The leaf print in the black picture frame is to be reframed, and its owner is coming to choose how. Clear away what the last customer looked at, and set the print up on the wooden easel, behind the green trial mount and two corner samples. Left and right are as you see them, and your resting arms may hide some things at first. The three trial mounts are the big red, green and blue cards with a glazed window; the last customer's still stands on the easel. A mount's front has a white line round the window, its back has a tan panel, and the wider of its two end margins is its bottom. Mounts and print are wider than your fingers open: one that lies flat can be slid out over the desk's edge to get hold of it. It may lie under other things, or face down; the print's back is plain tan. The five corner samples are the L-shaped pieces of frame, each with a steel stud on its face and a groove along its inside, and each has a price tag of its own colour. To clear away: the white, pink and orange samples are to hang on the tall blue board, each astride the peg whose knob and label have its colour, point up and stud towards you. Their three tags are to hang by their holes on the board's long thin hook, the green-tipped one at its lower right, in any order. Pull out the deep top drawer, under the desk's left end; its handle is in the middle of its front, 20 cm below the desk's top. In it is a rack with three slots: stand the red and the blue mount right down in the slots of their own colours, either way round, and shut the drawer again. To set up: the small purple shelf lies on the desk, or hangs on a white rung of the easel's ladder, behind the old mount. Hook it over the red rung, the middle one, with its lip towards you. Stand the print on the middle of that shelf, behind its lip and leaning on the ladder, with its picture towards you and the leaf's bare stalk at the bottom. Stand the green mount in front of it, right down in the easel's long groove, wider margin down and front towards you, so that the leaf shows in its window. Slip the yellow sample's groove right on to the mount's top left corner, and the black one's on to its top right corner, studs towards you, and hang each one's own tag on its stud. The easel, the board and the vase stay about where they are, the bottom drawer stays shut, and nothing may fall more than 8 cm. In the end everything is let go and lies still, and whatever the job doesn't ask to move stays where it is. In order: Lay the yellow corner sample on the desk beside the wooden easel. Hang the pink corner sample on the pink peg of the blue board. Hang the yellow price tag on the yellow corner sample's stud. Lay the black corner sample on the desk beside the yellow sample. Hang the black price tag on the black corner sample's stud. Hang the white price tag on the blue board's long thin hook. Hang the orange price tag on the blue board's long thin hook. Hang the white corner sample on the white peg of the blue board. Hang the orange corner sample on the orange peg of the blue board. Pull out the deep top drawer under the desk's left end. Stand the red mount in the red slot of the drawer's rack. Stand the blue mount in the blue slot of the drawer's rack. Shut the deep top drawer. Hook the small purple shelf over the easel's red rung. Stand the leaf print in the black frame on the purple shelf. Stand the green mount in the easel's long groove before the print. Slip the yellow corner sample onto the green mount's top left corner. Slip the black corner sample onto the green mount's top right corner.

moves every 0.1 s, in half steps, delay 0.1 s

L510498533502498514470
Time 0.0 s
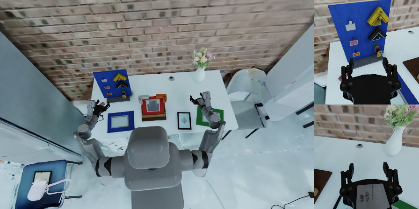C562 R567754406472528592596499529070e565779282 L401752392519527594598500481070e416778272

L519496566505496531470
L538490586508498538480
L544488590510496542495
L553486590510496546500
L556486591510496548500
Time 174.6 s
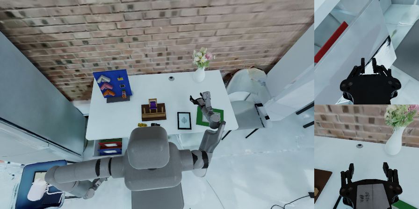C562 R567754406472528592596499529070e565779282 L408835301540542581568546443018e367732269

hold
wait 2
L499500513
L499500527
L495496544
L494496551
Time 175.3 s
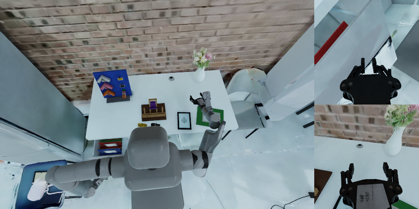C562 R567754406472528592596499529070e565779282 L408836304540543581568545443018e367732269

L494496564
L492494580
L489490593
L490490590
L491490568
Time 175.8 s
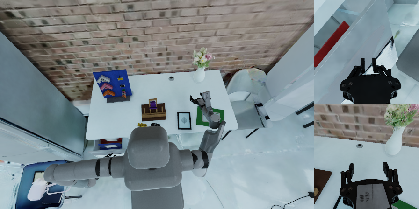C562 R567754406472528592596499529070e565779282 L407836320540544580568545442017e366730272

L492490565e499496498
L492496571e499498498
L492494561
L492492561
L494498555
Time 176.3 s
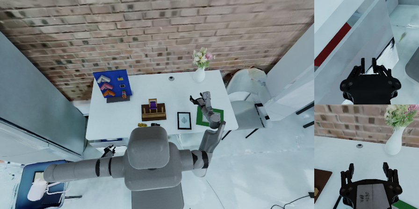C562 R567754406472528592596499529070e565779282 L406836334540543581568545442017e366730273

L494496555
L495494542
L496494535
L498498529
L496498530
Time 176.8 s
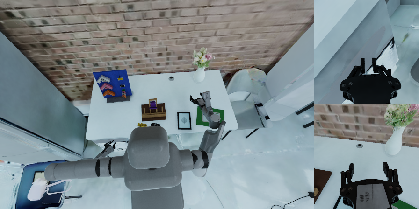C562 R567754406472528592596499529070e565779282 L406835342540543581568545442017e366730274

L495496528
L496496521
L497496519
L496498521
L497496523
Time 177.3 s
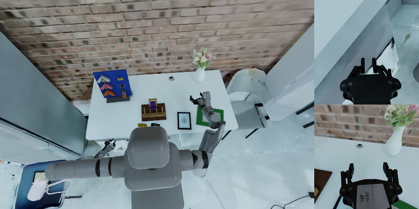C562 R567754406472528592596499529070e565779282 L405836346540543581568545442017e366731275

L497496523
L497496517
L497496512
L498496510
L497496508
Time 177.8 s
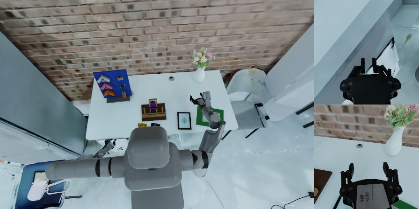C562 R567754406472528592596499529070e565779282 L405835349540543581568545442017e366731276

L497496508
L497496508
L497496508
L497496508
L499498507
L498498505
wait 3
L498500505
L500500509
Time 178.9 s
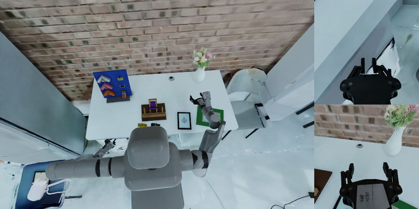C562 R567754406472528592596499529070e565779282 L405835350540542581568546443017e366732276

L499500512
L499500512
L499500513
L499500513
L499500513
